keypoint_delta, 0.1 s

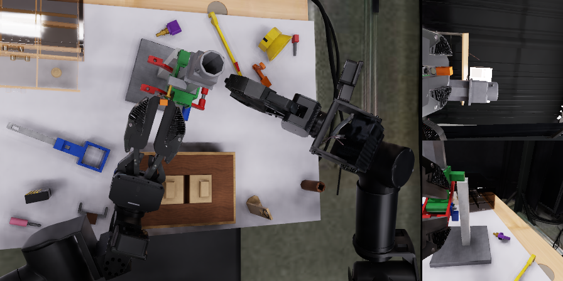R 259 680 130, -77 46 44, 46 88 -12, 26. L 111 603 76, 25 -23 94, 96 -4 -27, 13. Camera 876, 30 95 4, 95 -30 0

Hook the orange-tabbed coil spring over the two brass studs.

R500500500502504499498496500 L504494497492500502516497495
